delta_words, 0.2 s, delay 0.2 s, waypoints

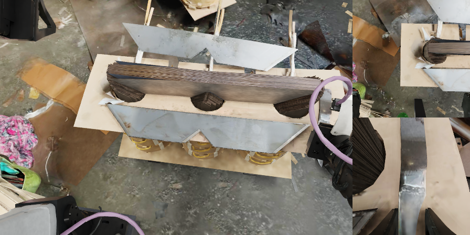R 288 542 180, 18 76 62, 96 0 -27, 24. L -250 264 261, 5 90 44, 99 0 -11, 90. Camera 559, -7 92 38, 100 8 0

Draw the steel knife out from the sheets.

R left 2 up 26 near 8 tipnear 2 tipleft 1 close 24
